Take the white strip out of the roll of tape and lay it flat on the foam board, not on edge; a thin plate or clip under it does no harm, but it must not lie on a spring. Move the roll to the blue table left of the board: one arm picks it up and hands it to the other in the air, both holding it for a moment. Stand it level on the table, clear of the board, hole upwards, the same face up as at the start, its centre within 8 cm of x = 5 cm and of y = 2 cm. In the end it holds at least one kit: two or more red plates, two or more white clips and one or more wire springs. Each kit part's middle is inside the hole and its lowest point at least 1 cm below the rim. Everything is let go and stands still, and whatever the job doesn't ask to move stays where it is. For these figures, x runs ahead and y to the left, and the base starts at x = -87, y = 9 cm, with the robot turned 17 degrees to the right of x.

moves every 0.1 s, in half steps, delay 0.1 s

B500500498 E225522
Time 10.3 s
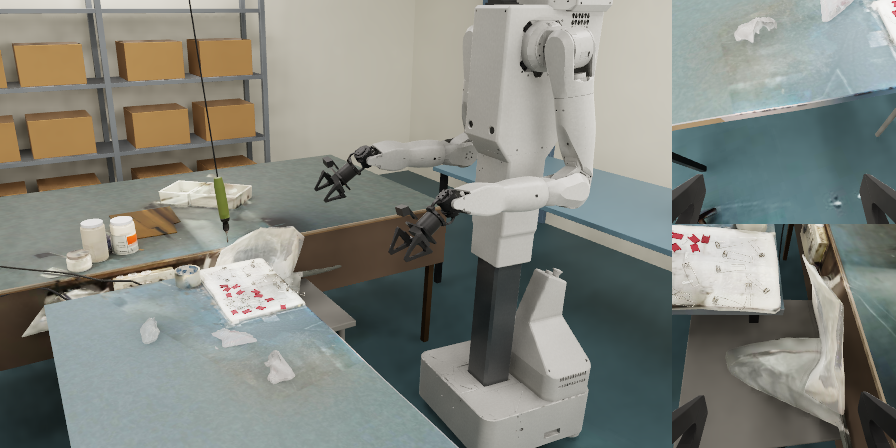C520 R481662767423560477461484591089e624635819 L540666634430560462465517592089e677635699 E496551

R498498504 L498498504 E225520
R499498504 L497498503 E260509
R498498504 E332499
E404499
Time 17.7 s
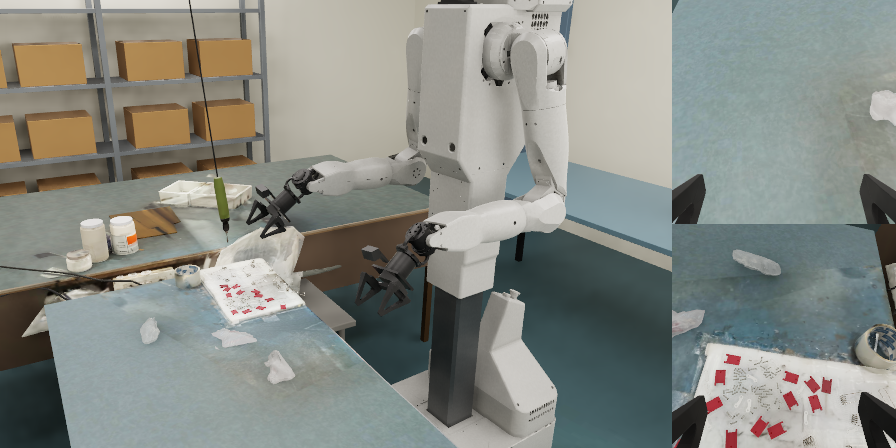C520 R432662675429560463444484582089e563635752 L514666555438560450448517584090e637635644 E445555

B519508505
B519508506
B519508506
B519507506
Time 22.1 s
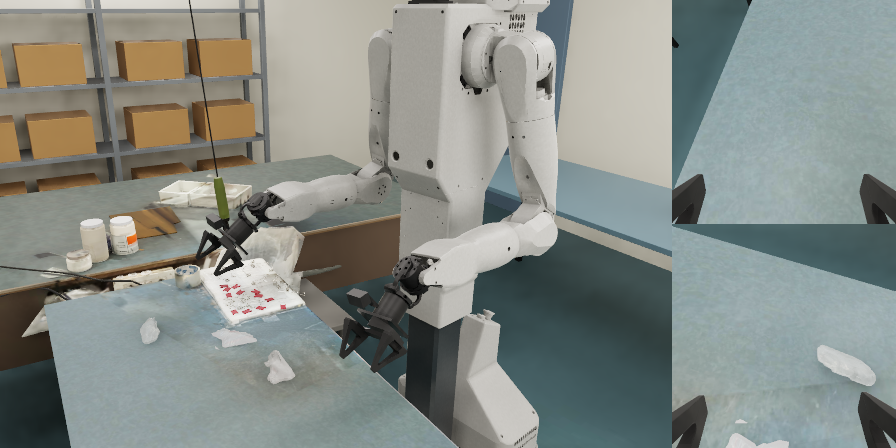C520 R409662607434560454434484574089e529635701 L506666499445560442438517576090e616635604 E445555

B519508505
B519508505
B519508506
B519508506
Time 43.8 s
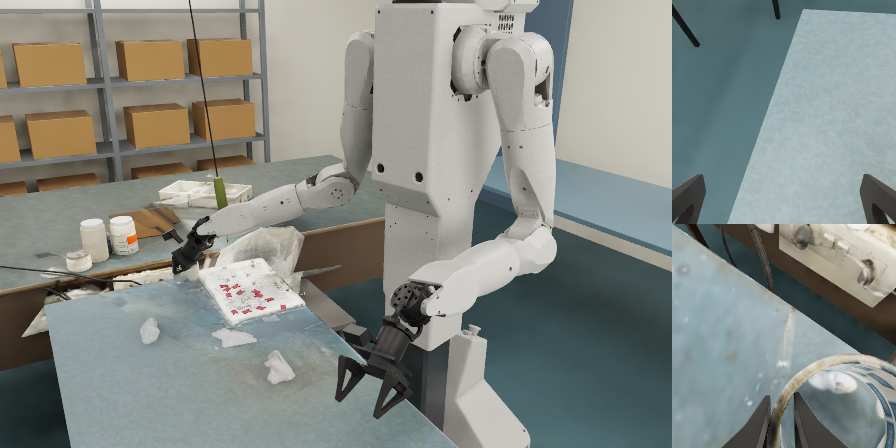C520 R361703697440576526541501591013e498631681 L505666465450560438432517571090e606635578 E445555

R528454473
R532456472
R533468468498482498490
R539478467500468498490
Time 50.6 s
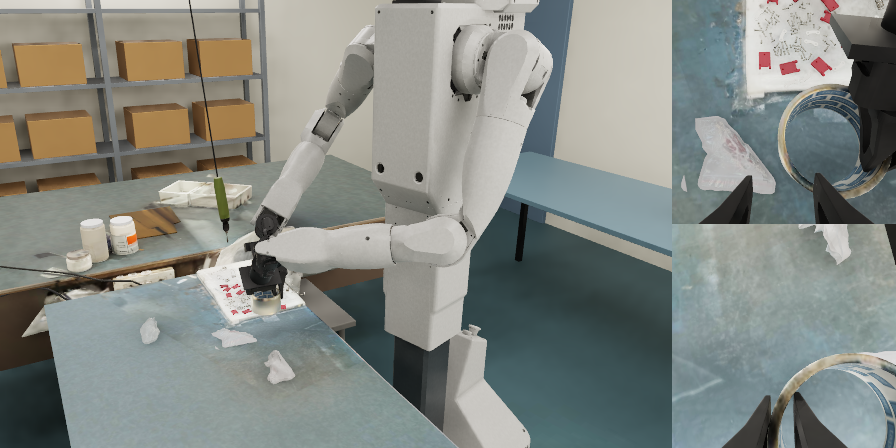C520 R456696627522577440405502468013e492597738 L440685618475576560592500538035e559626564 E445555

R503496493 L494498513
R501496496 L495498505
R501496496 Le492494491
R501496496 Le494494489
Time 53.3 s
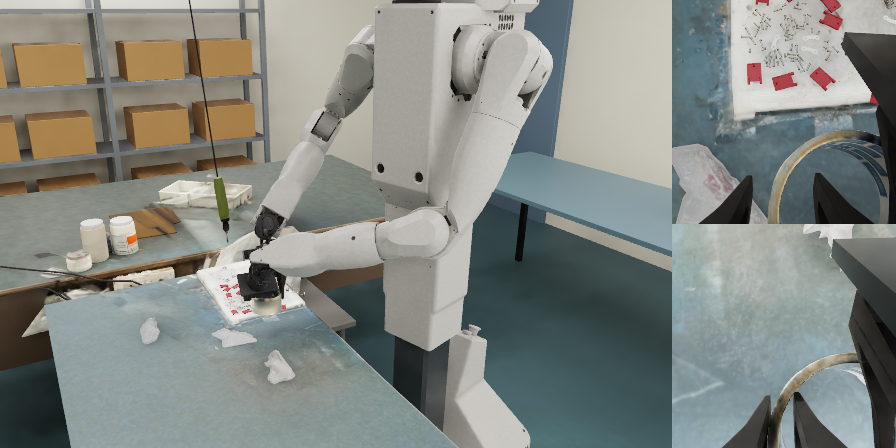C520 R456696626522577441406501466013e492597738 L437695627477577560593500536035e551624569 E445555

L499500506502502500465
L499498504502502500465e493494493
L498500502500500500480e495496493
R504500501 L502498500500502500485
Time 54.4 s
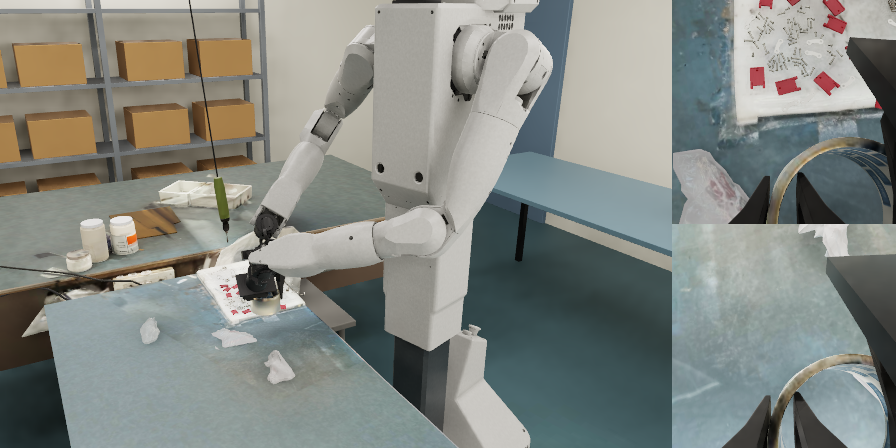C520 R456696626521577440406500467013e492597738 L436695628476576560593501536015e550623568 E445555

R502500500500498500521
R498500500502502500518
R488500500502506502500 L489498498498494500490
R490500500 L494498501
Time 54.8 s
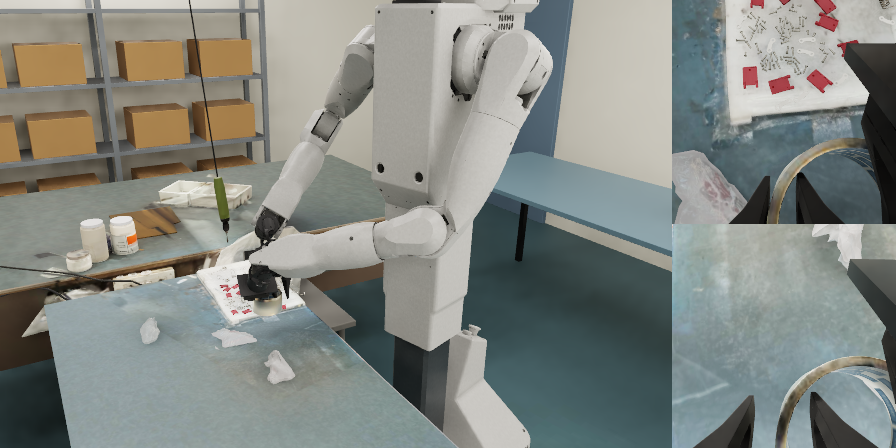C520 R458696626524577441407501463032e492597738 L437695628478576561594500534015e550623568 E445555

R494500501 L496498501
R496500501
R491480518
R487458533
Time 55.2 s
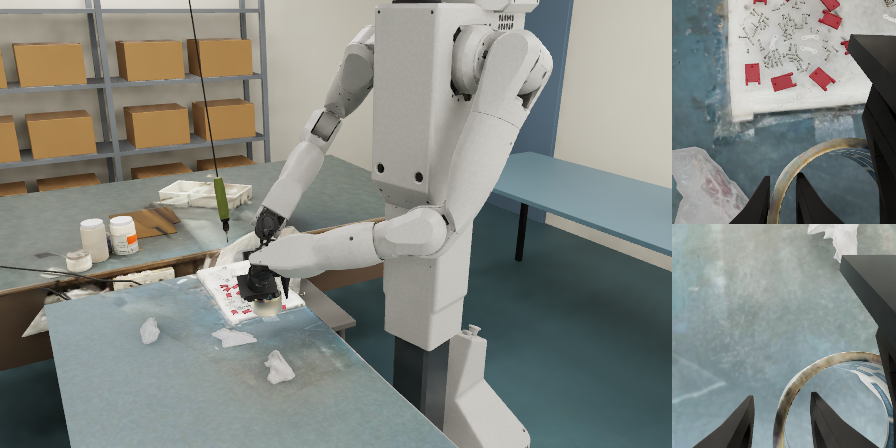C520 R457695626523577441406501465033e491596739 L437696627478577560594500535015e550623568 E445555

R480446548
R490454561
R503474540
R502490546508496501540 L510510500500496500490
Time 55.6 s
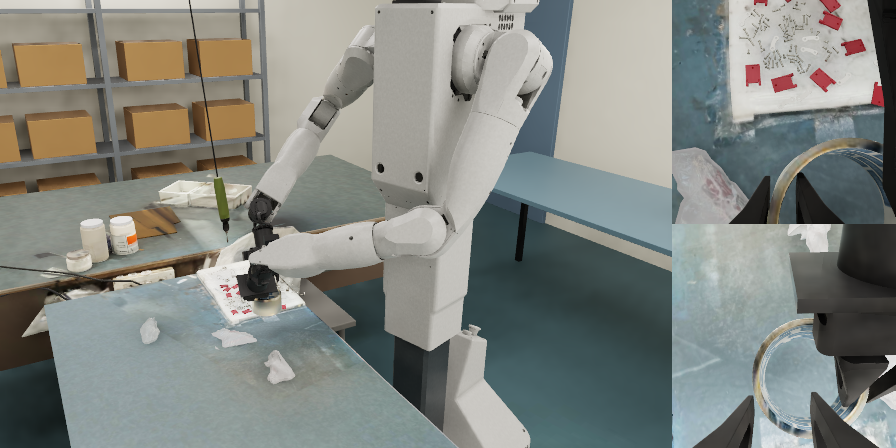C520 R450685635521578441406499466033e489586745 L437696628478577560594500535015e551623568 E445555

R492492558513496502540 L520520499500494500490
R479486566515496506538 L529524501502492500490e528510487
R474490573517496507518 L538532498502492498490e534512486
R481498576519496505508 L537532490500492498490
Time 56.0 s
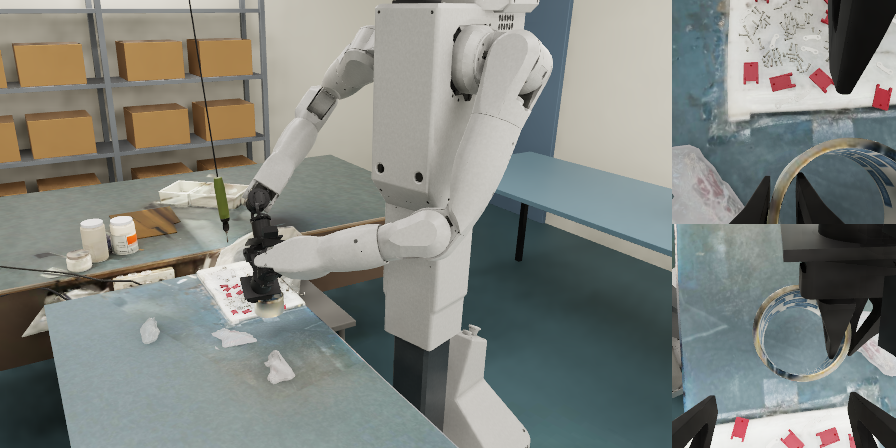C520 R447682643519582446407498465080e487579749 L440698628474576560592500539015e553625568 E445555

R483500580519496503500e516474520 L531528491500492498490
R493502554513496502500e530498511 L524518498
R486500549511500504500 L522520500500494500490
R488502561515500504500 L518520499500492502490
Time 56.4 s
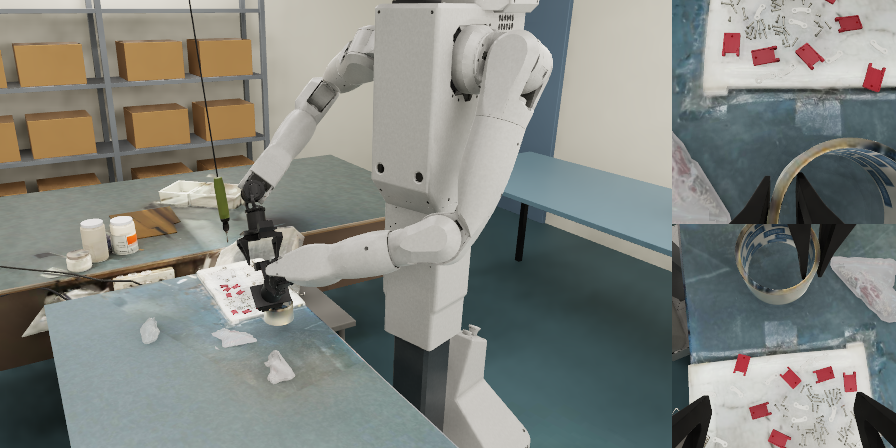C520 R442681656517588456408499462084e488574752 L445704627473577558590500543015e559627567 E445555

R477496577519498505500e537496514 L522526498500492500490
R483496554513498504500e548520506 L522522498
R488500549509502503500 L516518497
R490500559513500504500 L508514497
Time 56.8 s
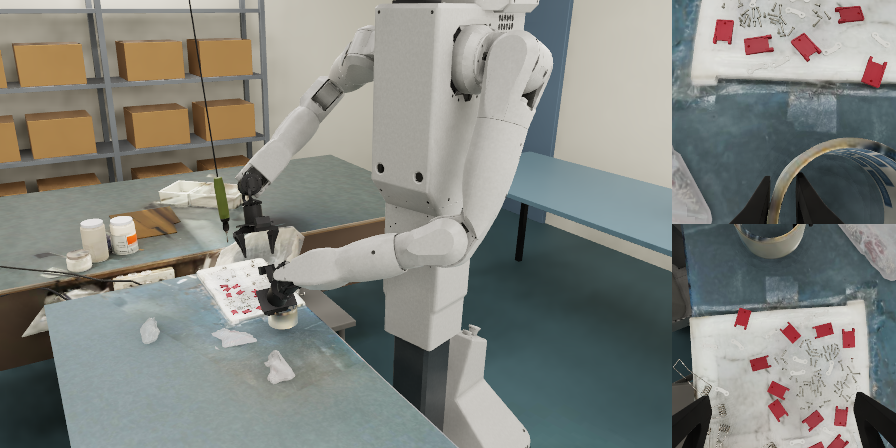C520 R438679666515592464408499460084e493573754 L448707627470577557588500547015e563628568 E445555

R475496577519496507500e549520502 L505514495
R480496548511500504500e552534495 L504508499500498500490
R492502536506502501500 L502512500
R491500544509498503500 L504518501e495498497
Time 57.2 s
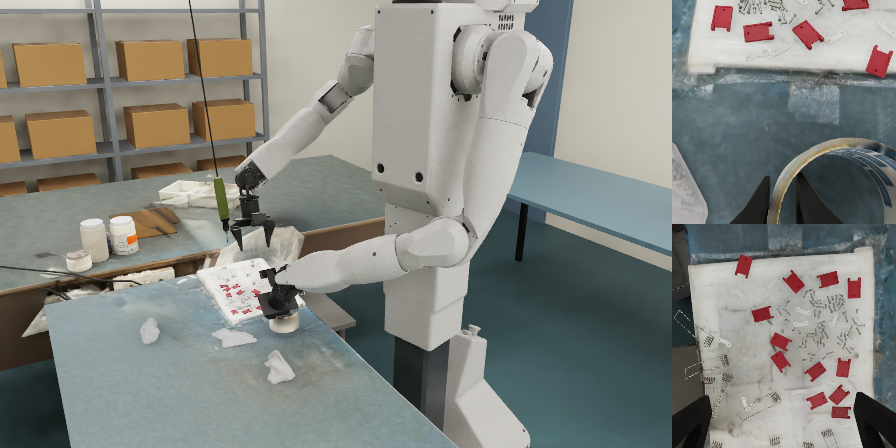C520 R434679678512596474408501461084e501577754 L449709627469577556588500548015e563628568 E445555

R488498535507498503500e533524492 L502520502e491496497
R494498515e544542484 L504520499
R505504495 L500510498502500500521
R511504494 L498502500500500500521
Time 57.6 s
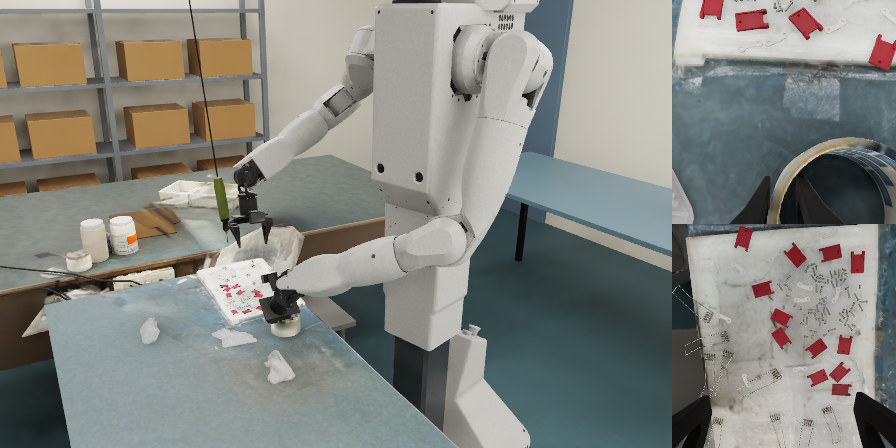C520 R431678683510597478409500460084e506580753 L449713627469577556588500548015e562628568 E445555

L500502498500500500518
hold
hold
hold
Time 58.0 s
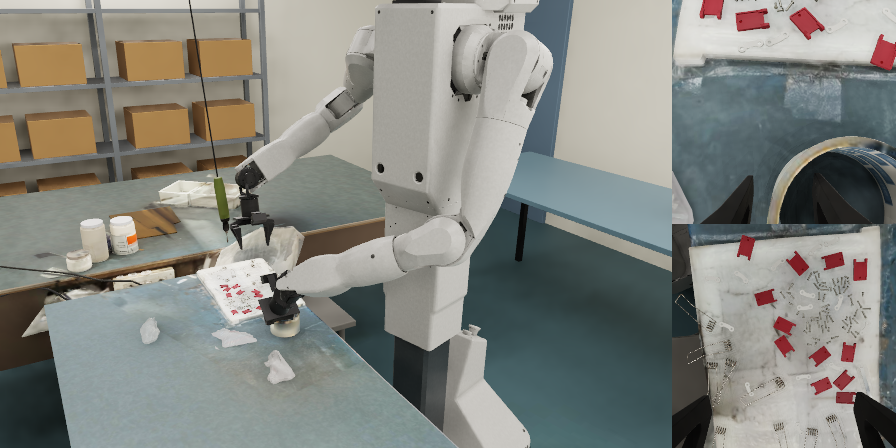C520 R432679682511597477408500460084e507582752 L449713627469577556588500548034e562628568 E445555

hold
L506476489
L512454478
Re535540480 L520442462
Re544554472 L524448449
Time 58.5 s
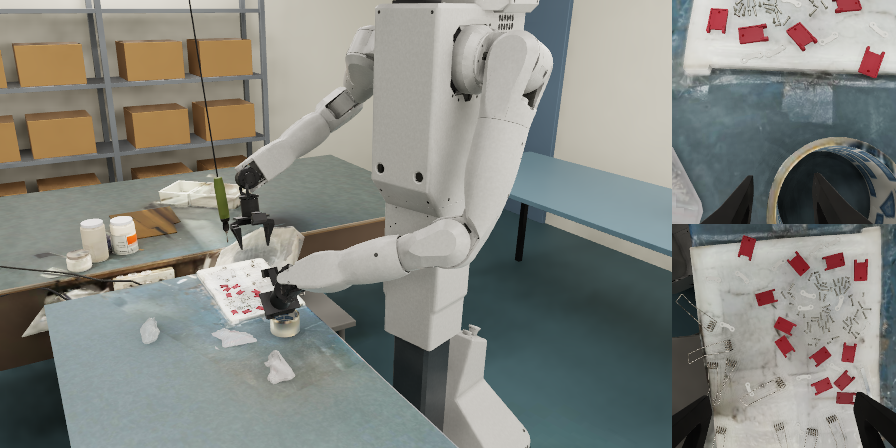C520 R433679684512597479409502458084e508584752 L451705625469576557588500547034e566628564 E445555

R499502494 L532462440500492500500
R503502491 L540472434500488500500
R497498505e533546470 L544482438500486500500
R495496505e546560460 L549488441502488498500
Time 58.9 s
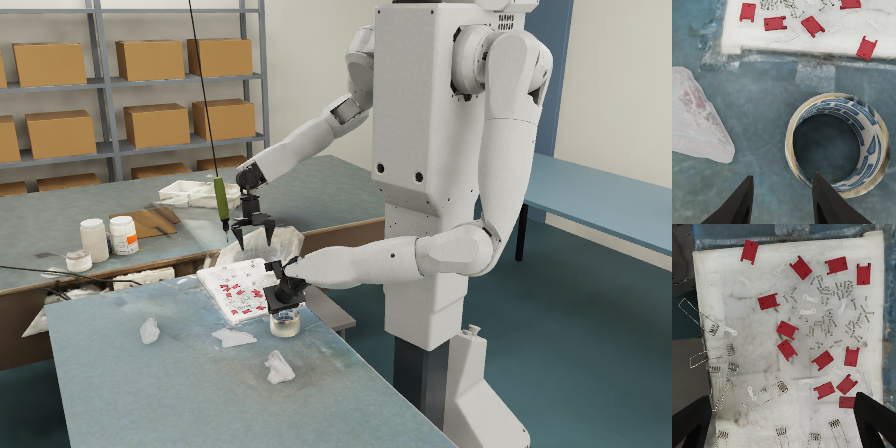C520 R433679683512597477409501459084e513589749 L455698614465576555585501552034e575629555 E445555

R501502494 L549488443502488498500
R511506492 L546484437500486500500
R501500508e531540466 L546480435500486500500
R493494509e536550459 L548484437502486498500
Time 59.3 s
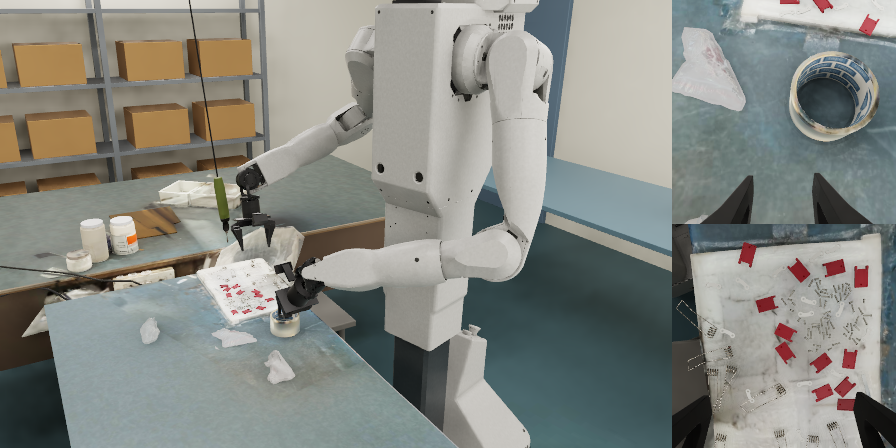C520 R433679683512597478409502458084e518595744 L463693601459575552579501561034e589628548 E445555

R497500492 L549486439502486498500
R510506490 L547484439500488500500
R501500508e525532469 L548482439500488500500
R493496509e528540461 L548482439502486500500
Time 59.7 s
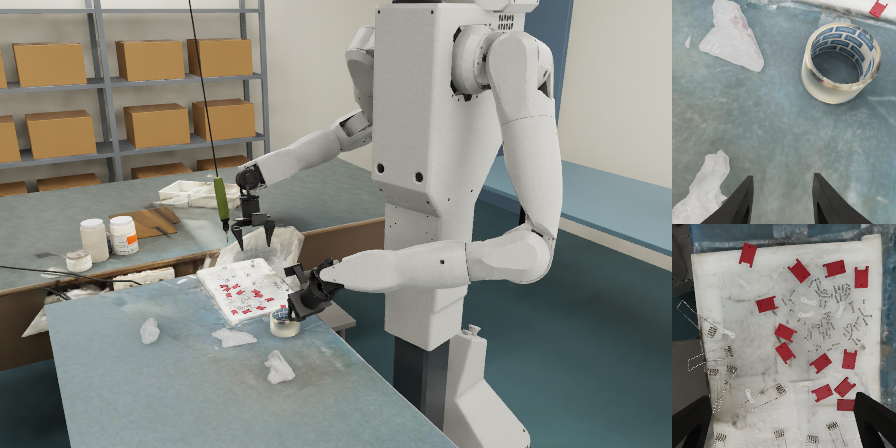C520 R433679683512597478409501458084e521600740 L471689589455575548574501568034e601627543 E445555

R499500496 L545484442502486498500
R509504490 L543490452500490498500
R499498504e514522475 L534490462500492498500
R495496509e518526473 L527490469500494500500
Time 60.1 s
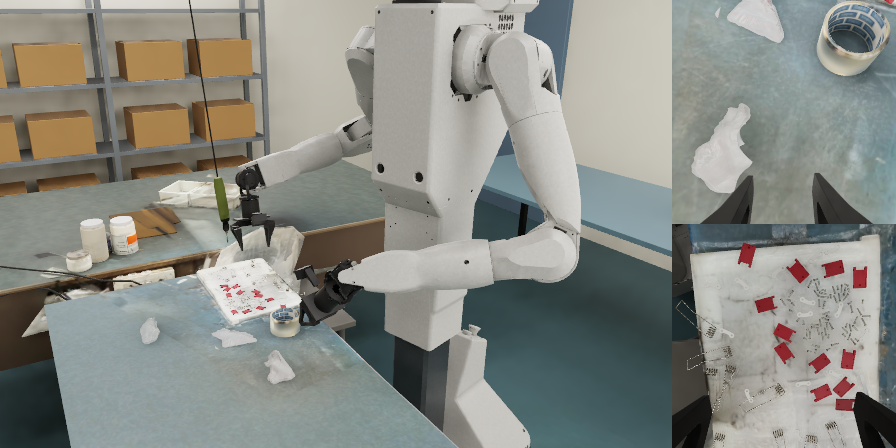C520 R432679682511597477409501458084e524604736 L478686578451575545568501573034e610625540 E445555

L522492476500494500500
R505504493 L517494481
L516496485502496500500
R499498504 L514496485e517498505
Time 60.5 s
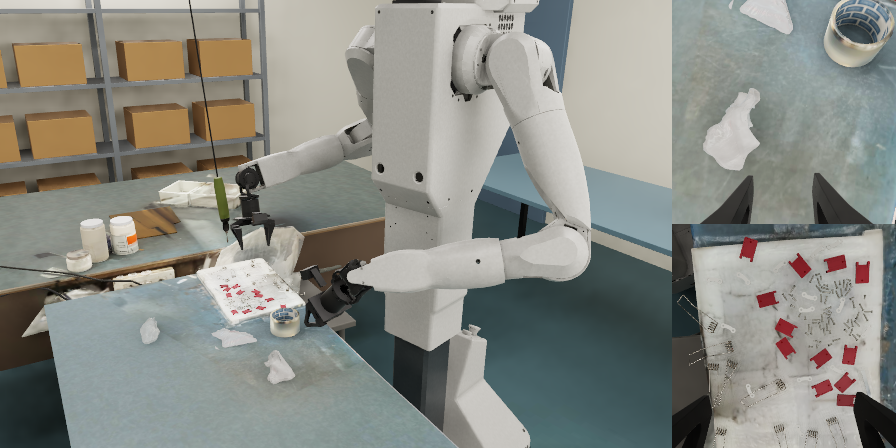C520 R433679682511597477409501459084e526606734 L481684574449574543566501575034e615623539 E445555

Re511516482 L514498487500496498500
Re511516482 L513498494
L513498492500498500500
L511498492
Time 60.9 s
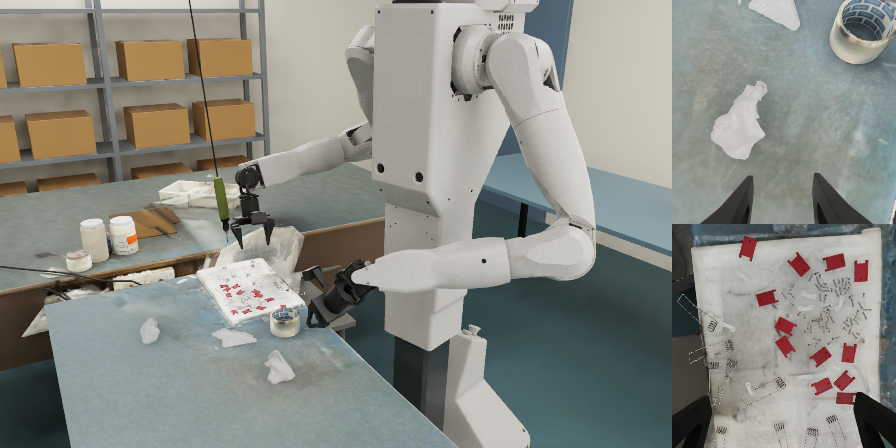C520 R432679682511597476409500459084e527608732 L482683571448574543564501577034e617623539 E445555

L509500494
L506500497
hold
hold
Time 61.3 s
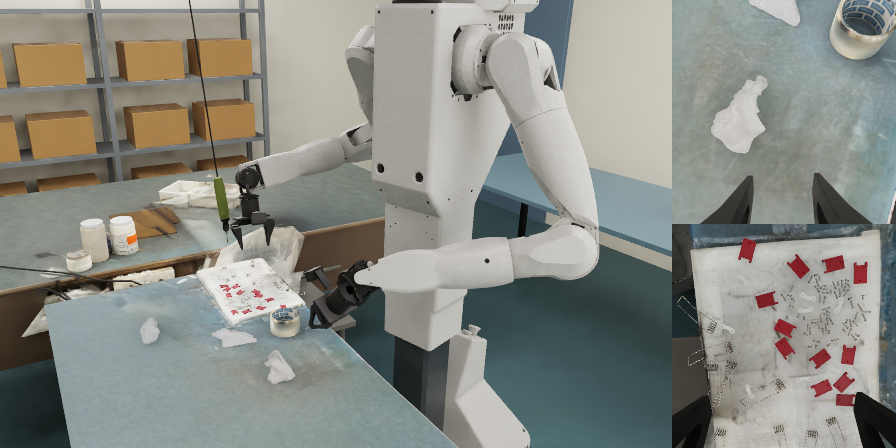C520 R432679682511597476409500459084e527608732 L483683570448575542564501577034e618623539 E445555

hold
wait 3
R521516492506502501460
R542534485511504502460
R559546476512506502464
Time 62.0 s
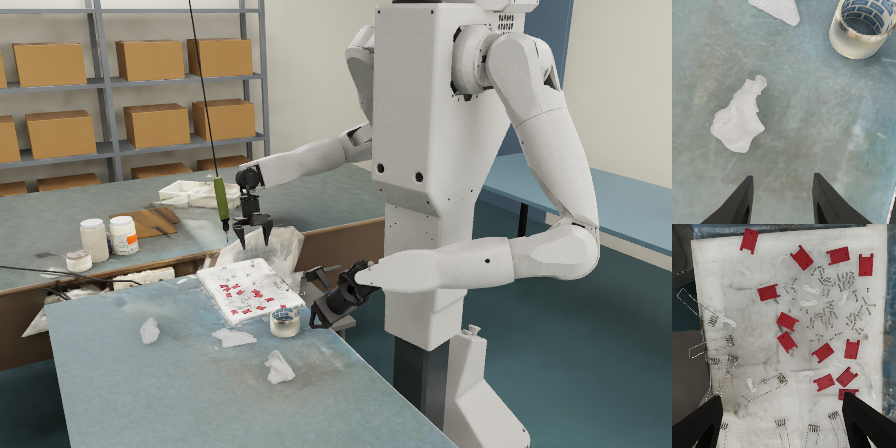C520 R434682682509598482409501459050e529609731 L483683570448575542564501577034e618623539 E445555

R566548473511506502485
R560546482513508504500e556514470
R542530487508508501500e546516470
R544532482506508501500
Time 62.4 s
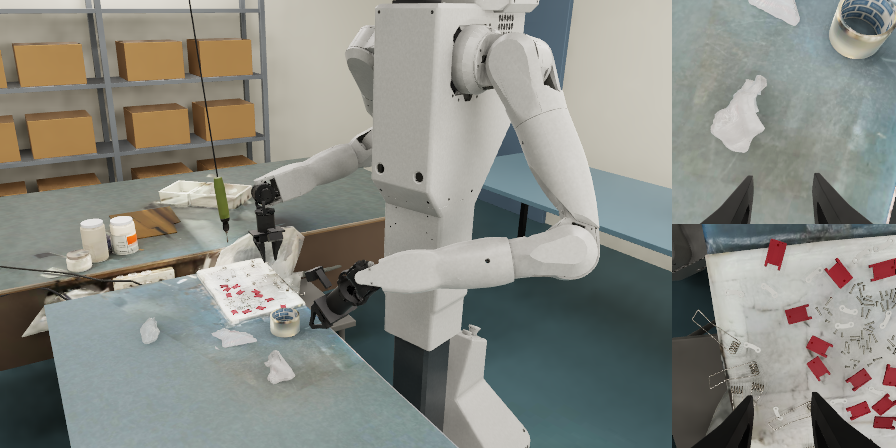C520 R447691678508599490407503462034e537610727 L483683570448575542564501577034e618623539 E445555

R547538480511508502500
R553542477513506504500
R543532480507506503500
R540536485507506503500e539512467
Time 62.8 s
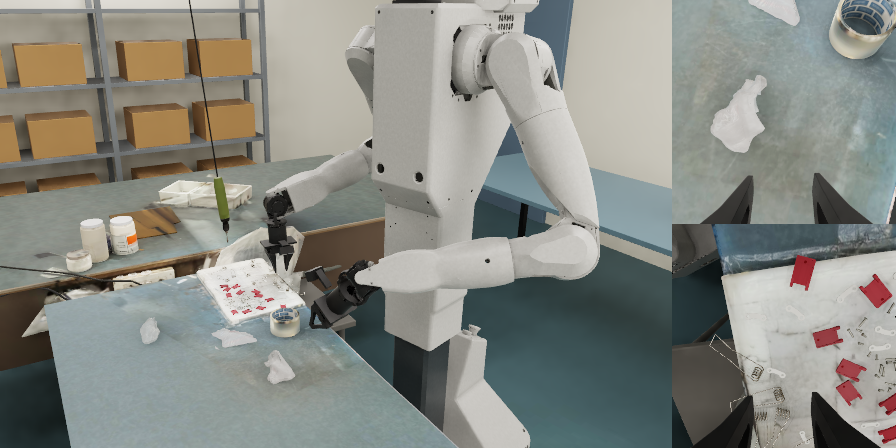C520 R456698673506600495407504465034e545612723 L483683570448575542564501577034e618623539 E445555

R535540492511508502500e536514463
R538542483508508501500
R529530481
R505524493
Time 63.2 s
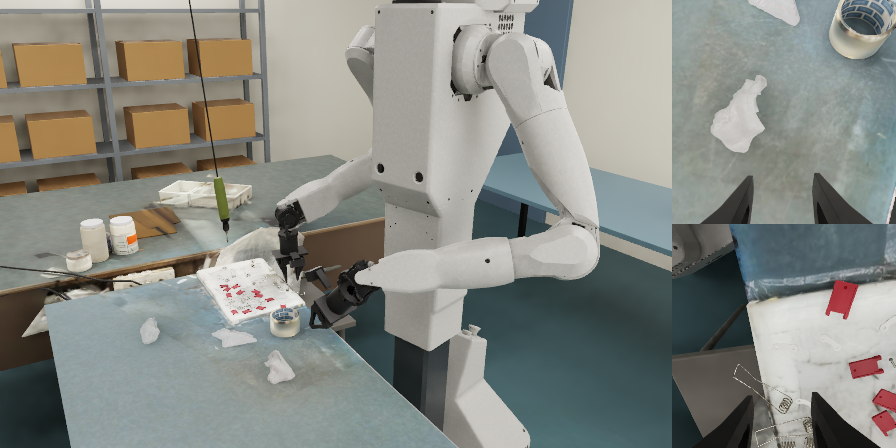C520 R464705671506600501406506467034e550614718 L483683570448575542564501577034e618623539 E445555

R494526503
R492526503
R496520499e505510481
R496516499e507510479
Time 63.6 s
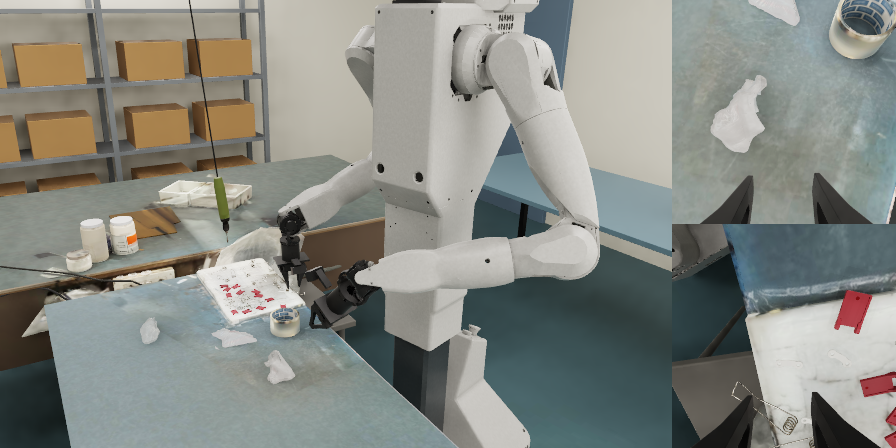C520 R462710673505600502405505468034e550615716 L483683570448575542564501577034e618623539 E445555

R501516492
R501516496
R498514500
R498514498
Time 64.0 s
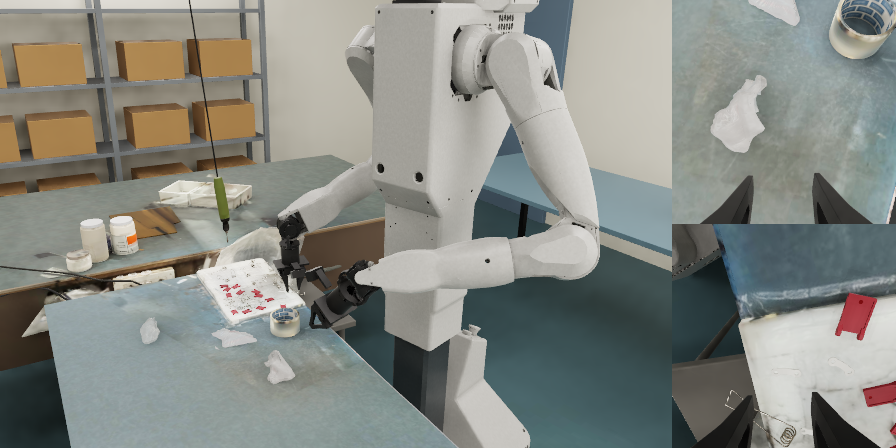C520 R462712672505600502405505469034e550616714 L483683570448575542564501577034e618623539 E445555

R497510496
R499506496
R499502496
hold
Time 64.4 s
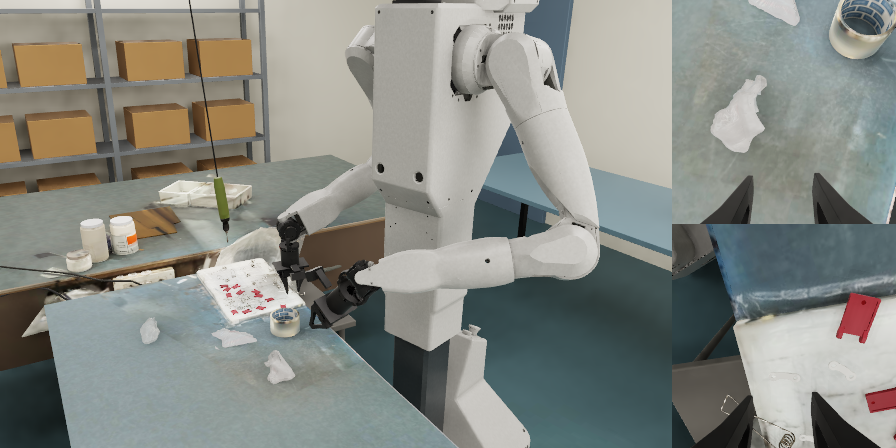C520 R462714672504600502405504469034e550617713 L483683570448575542564501577034e618623539 E445555

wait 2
R499506496
R501512496
R503510495
R501510496
R501512496
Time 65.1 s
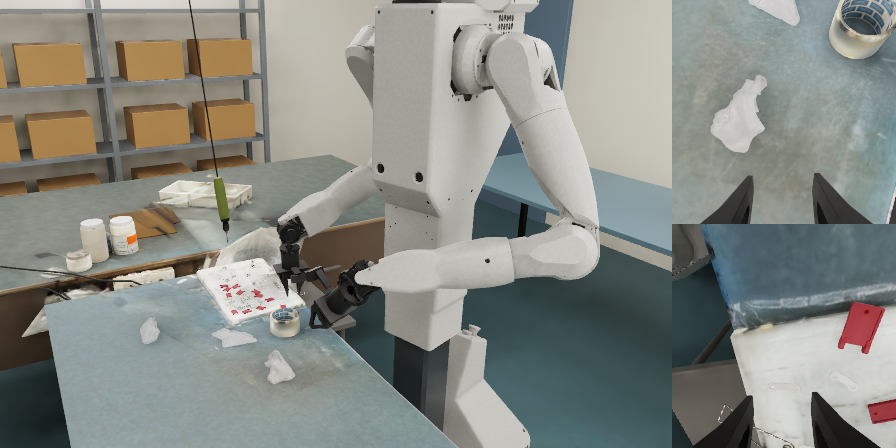C520 R462716671504600502405504469034e550617713 L483683570448575542564501577034e618623539 E445555

R500508498
R501506496
R500506498e506504489
R500508500e506504487
